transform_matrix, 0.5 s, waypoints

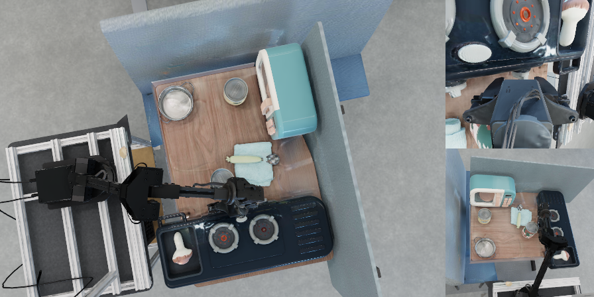R 317 -124 48, -61 -15 -78, -78 -4 62, 40. Camera 344 -18 964, 1 5 -100, 99 -16 0
matrix: 0.129 -0.784 -0.608 0.317 -0.987 -0.044 -0.153 -0.124 0.093 0.620 -0.779 0.048; gripper: 0.040

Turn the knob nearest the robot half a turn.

matrix: 0.124 -0.778 -0.616 0.304 -0.988 -0.039 -0.149 -0.130 0.092 0.627 -0.774 0.032
